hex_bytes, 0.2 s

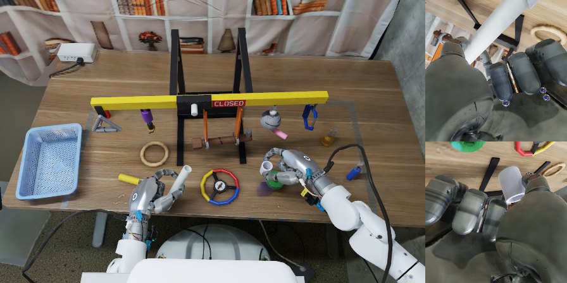R 165 871 403, -60 79 12, -21 -1 -98, 29, tips -55 -142 236, -55 -180 235, -27 -142 137, -6 -144 132, 16 -145 128. L -97 872 357, 73 52 45, -55 3 84, 25, tips -47 153 225, -47 187 227, -21 153 127, -1 156 123, 20 157 118. Camera 1015, 0 87 50, 100 0 0

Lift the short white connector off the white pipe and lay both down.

9437527AB87480C88FDE780080080080080080080080080080080080080080080080E8198217E78B07F0EE9800800800800800800800800800800800800800800800
